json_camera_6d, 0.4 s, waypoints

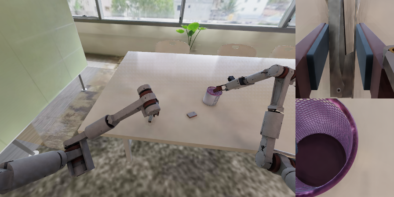R 454 -51 805, -13 18 97, 98 -13 16, 77. L 22 88 717, 10 37 92, 97 15 -17, 22. Base. Head 0 40. Camera 569, 0 -77 -64
{"right": {"position": [0.454, -0.051, 0.805], "rotation": [-0.154, -0.975, 0.159, 0.979, -0.129, 0.157], "gripper": 0.077}, "left": {"position": [0.022, 0.088, 0.717], "rotation": [0.200, -0.918, 0.342, 0.974, 0.149, -0.170], "gripper": 0.022}, "base": [0.000, 0.000, 0.000], "head": [0.000, 0.701]}

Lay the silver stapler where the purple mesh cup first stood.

{"right": {"position": [0.454, -0.059, 0.774], "rotation": [-0.160, -0.973, 0.166, 0.978, -0.133, 0.162], "gripper": 0.078}, "left": {"position": [-0.002, 0.029, 0.741], "rotation": [0.241, -0.915, 0.324, 0.961, 0.180, -0.209], "gripper": 0.000}, "base": [0.000, 0.000, 0.000], "head": [0.000, 0.699]}
